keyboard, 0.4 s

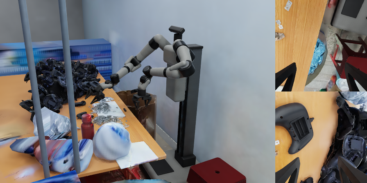R -354 713 1761, -67 65 -36, -57 -76 -32, 57. L 28 712 1640, 0 100 -1, 82 0 57, 74. Camera 832, 0 34 94, 100 0 0

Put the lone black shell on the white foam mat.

R> a13 f40 s11 i1 x32 L> a35 f19 w5 q16 x16
